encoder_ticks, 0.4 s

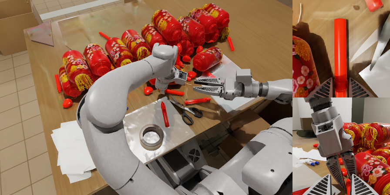R joints -154 -30 77 -161 75 -27 31, 348 -190 135, 75 62 -22, 64 -77 0, 31. L joints -40 17 113 -104 -40 27 -54, 479 -112 21, 20 -22 -95, -64 71 -30, 23. Camera 55 287 749, 48 -33 -81, -56 -83 0
293,1707,2928,221,2904,1746,2401,31,1588,2243,3329,860,1595,2358,1438,23

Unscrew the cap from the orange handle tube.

293,1707,2928,221,2904,1746,2401,33,1586,2264,3325,868,1593,2331,1417,0
